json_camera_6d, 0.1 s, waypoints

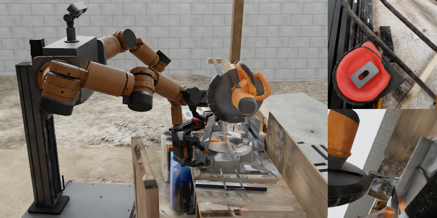R 198 215 1736, 100 4 2, 4 -77 -63, 13, tips -91 -82 140, -93 -107 138, -66 -119 135, -37 -90 43, -19 -109 35. L 282 62 2172, 27 93 25, 96 -25 -13, 37, tips -95 75 148, -105 126 149, -73 133 146, -37 90 43, -19 109 34. Camera 902, 0 -94 -34
{"right": {"position": [0.198, 0.215, 1.736], "rotation": [0.015, -0.633, 0.774, 0.045, -0.773, -0.633], "gripper": 0.013, "thumb": [-0.091, -0.082, 0.140], "index": [-0.093, -0.107, 0.138], "middle": [-0.066, -0.119, 0.135], "ring": [-0.037, -0.090, 0.043], "little": [-0.019, -0.109, 0.035]}, "left": {"position": [0.282, 0.062, 2.172], "rotation": [0.054, -0.279, 0.959, 0.961, -0.246, -0.126], "gripper": 0.037, "thumb": [-0.095, 0.075, 0.148], "index": [-0.105, 0.126, 0.149], "middle": [-0.073, 0.133, 0.146], "ring": [-0.037, 0.090, 0.043], "little": [-0.019, 0.109, 0.034]}}

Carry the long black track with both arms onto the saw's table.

{"right": {"position": [0.197, 0.218, 1.737], "rotation": [0.016, -0.633, 0.774, 0.046, -0.772, -0.633], "gripper": 0.037, "thumb": [-0.094, -0.079, 0.144], "index": [-0.094, -0.113, 0.150], "middle": [-0.070, -0.130, 0.148], "ring": [-0.038, -0.091, 0.042], "little": [-0.019, -0.109, 0.035]}, "left": {"position": [0.284, 0.066, 2.173], "rotation": [0.057, -0.309, 0.949, 0.981, -0.157, -0.110], "gripper": 0.035, "thumb": [-0.095, 0.075, 0.148], "index": [-0.105, 0.126, 0.150], "middle": [-0.072, 0.133, 0.147], "ring": [-0.037, 0.091, 0.042], "little": [-0.019, 0.109, 0.035]}}
